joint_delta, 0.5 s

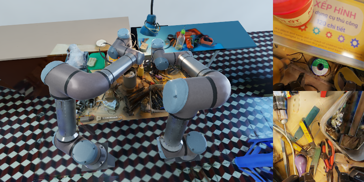R joints 92 -75 105 -115 -94 -40, 528 -168 111, -6 -6 -100, -67 74 0, 40. L joints 57 -61 83 -116 -91 127, 648 38 131, 5 -5 -100, 36 -93 6, 68. Camera -118 30 1006, 50 -3 -86, -8 -100 -1

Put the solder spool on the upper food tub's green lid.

R500500500500500500501 L490514543433518453500
